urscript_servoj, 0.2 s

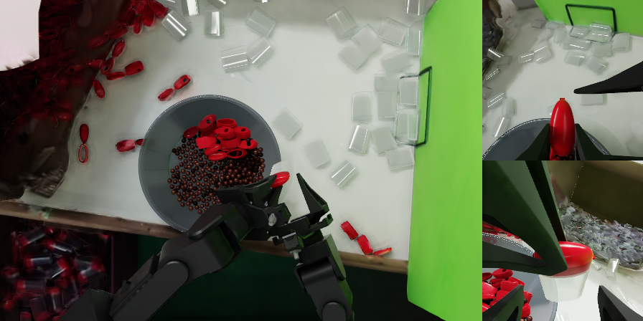R joints -20 1 6 -87 11 20 11, 580 -99 189, 93 36 1, 34 -88 32, 57. L joints 54 -10 -50 76 29 -20 -46, 582 -77 222, 57 -62 -54, -82 -45 -35, 18. Camera 563 -22 1298, 6 0 -100, -2 -100 0
servoj([-0.3478, 0.0202, 0.0973, -1.5212, 0.1922, 0.3427, 0.1976]) # right
rq_move(110) # right
servoj([0.9350, -0.1685, -0.8664, 1.3181, 0.4981, -0.3467, -0.7972]) # left
rq_move(210) # left

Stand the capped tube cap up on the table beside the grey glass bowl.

servoj([-0.3512, 0.0295, 0.0945, -1.4970, 0.2058, 0.3387, 0.2331]) # right
rq_move(111) # right
servoj([0.9297, -0.1726, -0.8616, 1.3225, 0.4947, -0.3401, -0.7867]) # left
rq_move(246) # left
